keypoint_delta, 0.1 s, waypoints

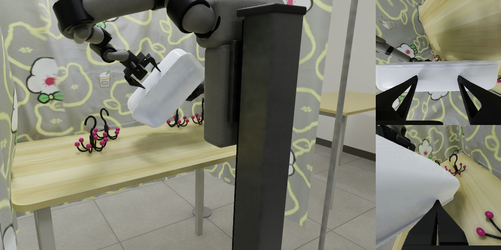R -39 222 1353, -74 25 -62, -46 49 74, 0. L -147 111 1152, 62 63 47, -69 72 -7, 87. Camera 392, 0 25 97, 100 0 0

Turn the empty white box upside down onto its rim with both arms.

R479496491512502488509501487 L519514503491504503508507486
